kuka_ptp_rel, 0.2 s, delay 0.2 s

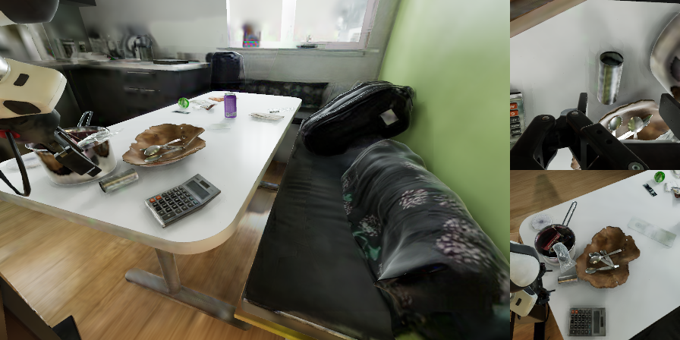R joints 23 -4 -25 -168 117 158 -118, 327 9 101, 40 34 -85, -8 94 34, 71. Camera 262 -508 314, 67 55 -50, 65 -76 3

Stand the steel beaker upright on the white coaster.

PTP_REL {A1 0.22, A2 0.39, A3 0.20, A4 0.14, A5 1.16, A6 -0.05, A7 -1.20}
GRIP(69.9)
